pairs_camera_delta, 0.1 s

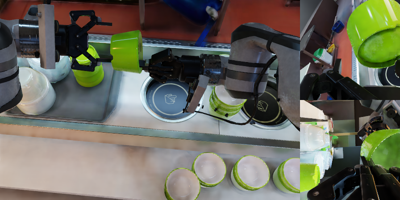R -30 -96 705, -100 -7 -5, 8 -52 -85, 5. L -102 -152 676, 92 -4 38, -6 96 26, 88. Camera 961, 0 -48 -88

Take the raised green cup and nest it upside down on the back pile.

R: position x=+6 y=-11 z=-20 rotation rx=+2.4 ry=-2.4 rz=+2.5 grip=-5 | L: position x=-5 y=+4 z=+1 rotation rx=+1.4 ry=-0.4 rz=-1.7 grip=+1
